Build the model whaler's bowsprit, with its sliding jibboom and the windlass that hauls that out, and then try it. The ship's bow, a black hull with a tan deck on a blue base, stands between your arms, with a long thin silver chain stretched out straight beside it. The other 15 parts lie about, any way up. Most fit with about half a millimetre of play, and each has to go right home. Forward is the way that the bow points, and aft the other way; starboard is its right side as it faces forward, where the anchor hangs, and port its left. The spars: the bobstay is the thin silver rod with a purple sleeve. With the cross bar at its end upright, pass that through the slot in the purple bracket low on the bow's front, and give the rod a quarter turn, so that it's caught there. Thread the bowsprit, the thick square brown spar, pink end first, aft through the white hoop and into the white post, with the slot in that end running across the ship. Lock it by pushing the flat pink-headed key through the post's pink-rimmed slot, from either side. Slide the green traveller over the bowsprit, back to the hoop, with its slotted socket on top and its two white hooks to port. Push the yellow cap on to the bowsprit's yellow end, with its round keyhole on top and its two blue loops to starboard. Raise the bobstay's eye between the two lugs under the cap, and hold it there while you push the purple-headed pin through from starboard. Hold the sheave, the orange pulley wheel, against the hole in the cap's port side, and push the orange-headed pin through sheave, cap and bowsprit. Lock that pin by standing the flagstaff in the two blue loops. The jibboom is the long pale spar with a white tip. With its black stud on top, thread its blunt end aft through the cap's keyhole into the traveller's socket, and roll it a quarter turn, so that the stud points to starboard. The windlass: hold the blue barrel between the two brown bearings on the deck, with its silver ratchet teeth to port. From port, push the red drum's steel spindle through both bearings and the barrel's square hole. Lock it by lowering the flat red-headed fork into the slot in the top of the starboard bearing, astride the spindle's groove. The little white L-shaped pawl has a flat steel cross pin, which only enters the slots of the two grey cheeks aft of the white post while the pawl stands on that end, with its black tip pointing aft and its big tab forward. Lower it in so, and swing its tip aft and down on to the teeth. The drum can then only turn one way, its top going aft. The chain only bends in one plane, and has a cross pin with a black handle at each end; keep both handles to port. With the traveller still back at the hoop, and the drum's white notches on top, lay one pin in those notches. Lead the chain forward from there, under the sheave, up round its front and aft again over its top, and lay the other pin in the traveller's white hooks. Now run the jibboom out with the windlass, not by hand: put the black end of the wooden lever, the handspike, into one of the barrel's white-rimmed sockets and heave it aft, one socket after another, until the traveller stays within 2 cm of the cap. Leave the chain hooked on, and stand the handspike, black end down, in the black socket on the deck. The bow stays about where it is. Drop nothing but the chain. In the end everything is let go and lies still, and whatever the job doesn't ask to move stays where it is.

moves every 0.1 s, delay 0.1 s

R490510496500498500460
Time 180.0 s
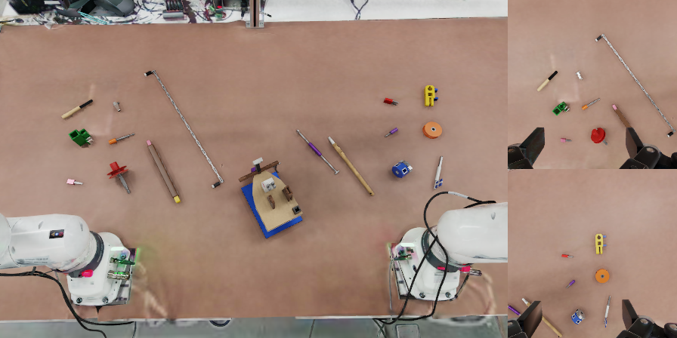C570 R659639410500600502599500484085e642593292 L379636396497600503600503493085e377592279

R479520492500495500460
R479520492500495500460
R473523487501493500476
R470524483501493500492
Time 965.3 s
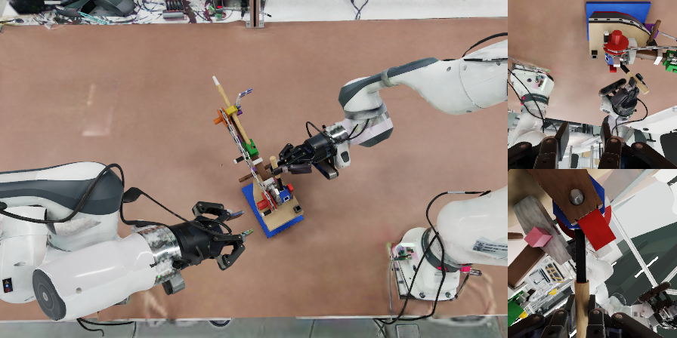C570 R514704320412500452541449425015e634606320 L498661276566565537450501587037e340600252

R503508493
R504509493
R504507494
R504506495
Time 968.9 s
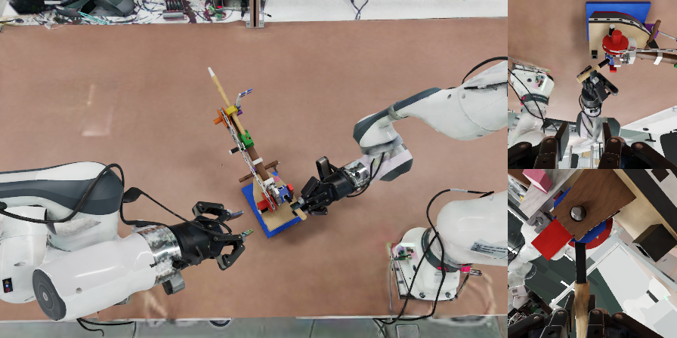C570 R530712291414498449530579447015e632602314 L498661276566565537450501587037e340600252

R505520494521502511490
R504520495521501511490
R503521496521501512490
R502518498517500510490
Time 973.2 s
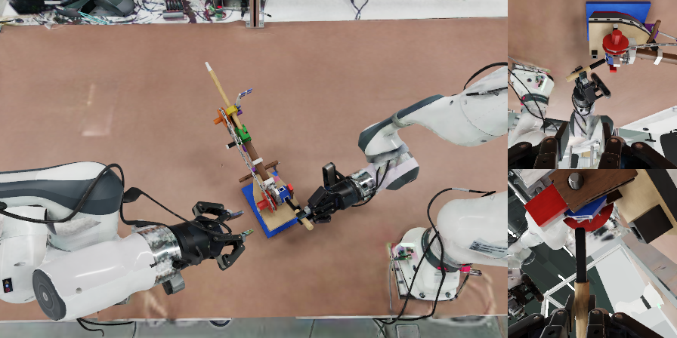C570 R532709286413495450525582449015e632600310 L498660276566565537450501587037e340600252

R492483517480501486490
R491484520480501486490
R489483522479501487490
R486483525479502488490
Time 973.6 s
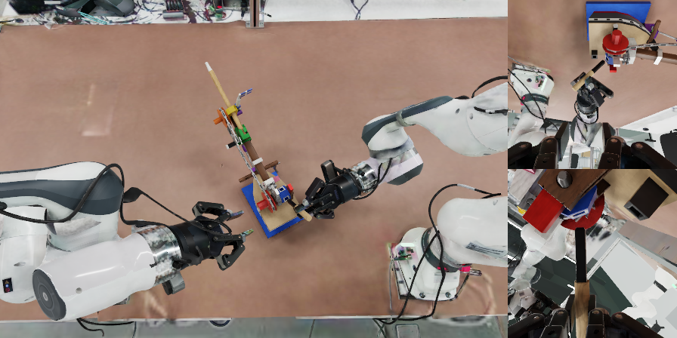C570 R531704290413498450538563432015e627595296 L498660276566565537450501587037e340600252

R483482528479502488490
R481483530479502489490
R479483531479502489490
R479485531479502489490
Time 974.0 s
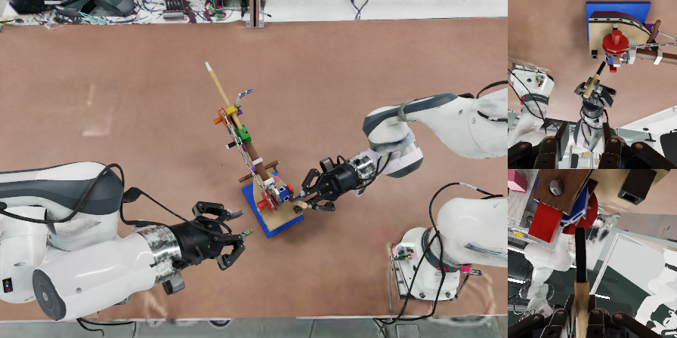C570 R529701295413499451545539420015e625594291 L498660276566565537450501587037e340600252

R479487532479501489490
R480491532479501489490
R480493532478501489490
R480495533477501489490
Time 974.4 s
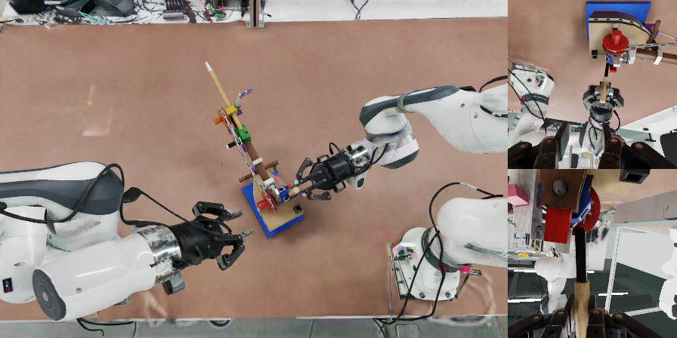C570 R525698302413501451548513413015e626594292 L498660276566565537450501587037e340600252

R480496534476501490490
R480498535476501491490
R479500536475502492490
R483500529482502496490
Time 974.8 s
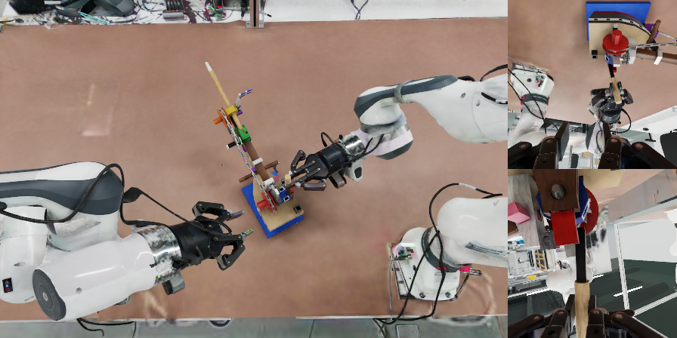C570 R521698309413504451548485413015e628595296 L498660276566565537450501587037e340600252

R483503526483501496490
R484505522484501496490
R483506521485501495490e508517539
R485505518489500497490
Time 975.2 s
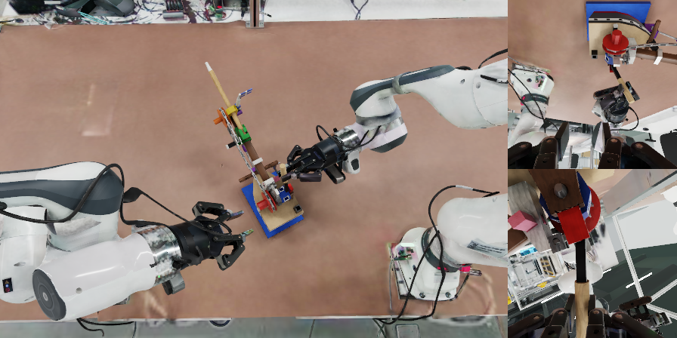C570 R519698314412502452545467417015e631598305 L498660276566565537450501587037e340600252

R486506516491500497490
R487508516492500497490
R487509516492500497490
R488509515493500498490
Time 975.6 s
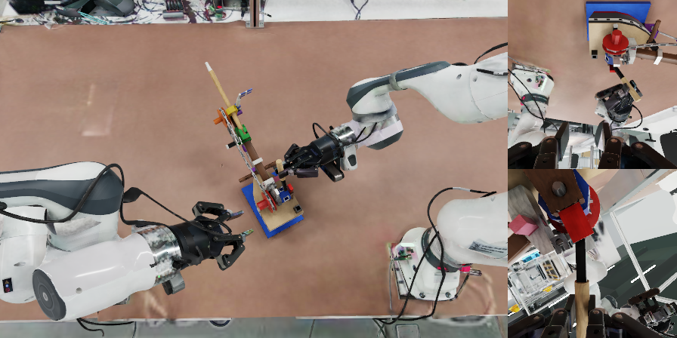C570 R517699316412501452543457421015e632599309 L498660276566565537450501587037e340600252

R489509514494501498490
R490509512495501499490
R491509511496501499490
R491510510496500499490
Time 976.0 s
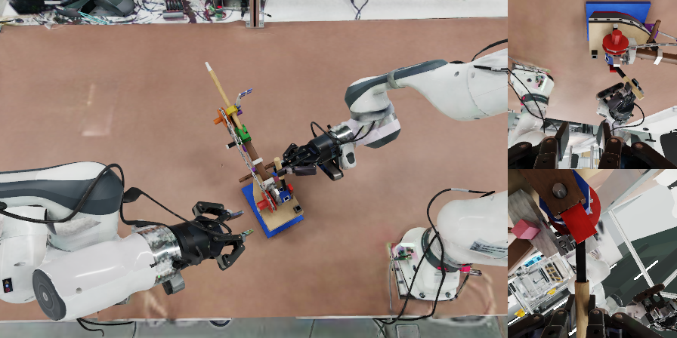C570 R516700318412501452541452423015e632601312 L498660276566565537450501587037e340600252

R491509510497500499490
R491507510
R491506510
R491506509
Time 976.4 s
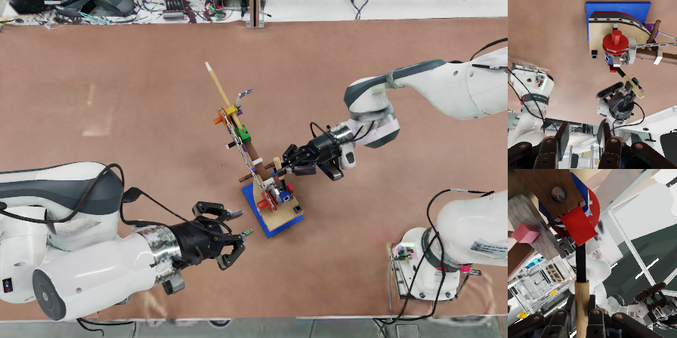C570 R516701318412501452541449424015e632601314 L498660276566565537450501587037e340600252

R492506509
R492505508
R494504505
R497502502
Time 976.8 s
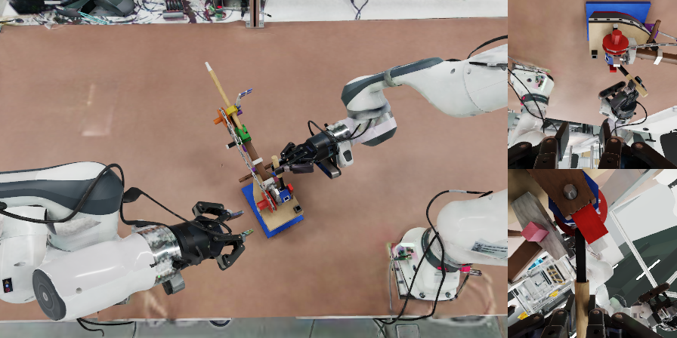C570 R514702320412502452541450424015e632603316 L498660276566565537450501587037e340600252

hold
hold
hold
hold
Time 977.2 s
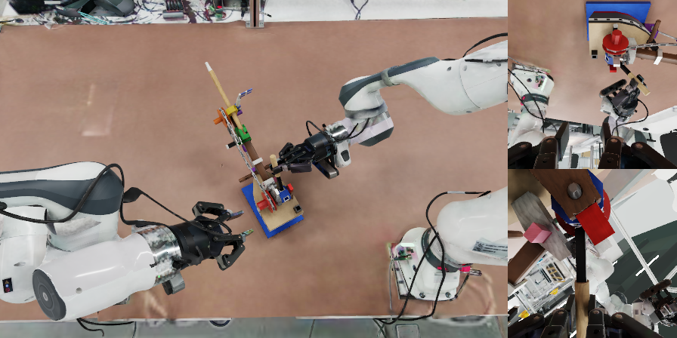C570 R513703321412500452541448425015e633605319 L498660276566565537450501587037e340600252

hold
hold
hold
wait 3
R501499499
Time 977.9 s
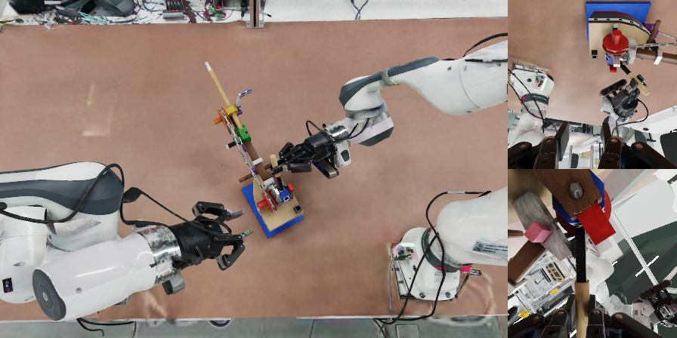C570 R513702321412500452541449425015e633605319 L498660276566565537450501587037e340600252

R501500498
R501500498
R502500498
R502501499
